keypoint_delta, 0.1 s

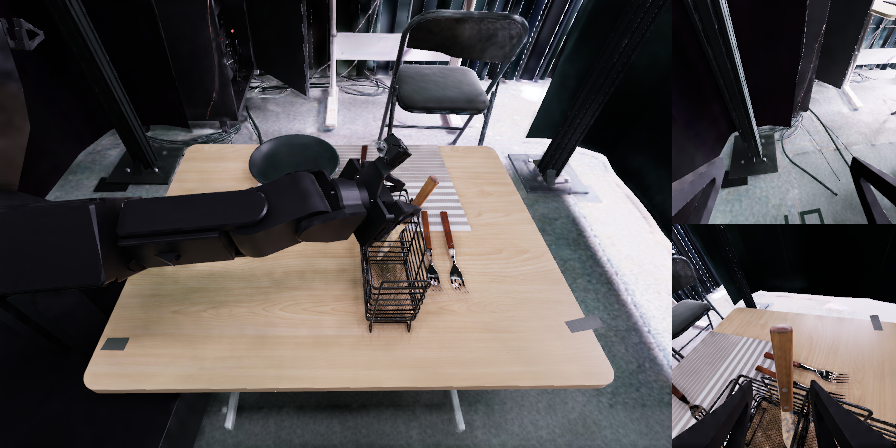R 105 344 358, 82 35 45, 41 19 -89, 43. L -805 349 959, 13 35 93, 99 -2 -12, 99. Base. Camera 534, 1 74 67, 100 -2 0

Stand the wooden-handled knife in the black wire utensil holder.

R475480482499499502502500494
